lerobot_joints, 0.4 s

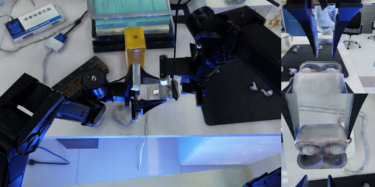R joints 19 95 84 -72 -12 -64, 298 -166 126, 1 22 -98, 99 -12 -2, 24. L joints -36 131 61 76 59 -4, 307 -109 97, -9 -99 5, -100 9 1, 59. Camera 21 -2 688, 43 -7 -90, -11 -99 3
{"right_j1.pos": 18.7, "right_j2.pos": 94.8, "right_j3.pos": 84.2, "right_j4.pos": -71.9, "right_j5.pos": -12.3, "right_j6.pos": -63.7, "right_grip.pos": 27, "left_j1.pos": -36.4, "left_j2.pos": 131.4, "left_j3.pos": 61.3, "left_j4.pos": 76.4, "left_j5.pos": 58.7, "left_j6.pos": -3.6, "left_grip.pos": 67}

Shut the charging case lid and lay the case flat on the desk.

{"right_j1.pos": 13.2, "right_j2.pos": 92.9, "right_j3.pos": 73.7, "right_j4.pos": -60.6, "right_j5.pos": -22.0, "right_j6.pos": -69.7, "right_grip.pos": 26, "left_j1.pos": -36.7, "left_j2.pos": 131.3, "left_j3.pos": 61.1, "left_j4.pos": 76.5, "left_j5.pos": 58.5, "left_j6.pos": -3.5, "left_grip.pos": 22}
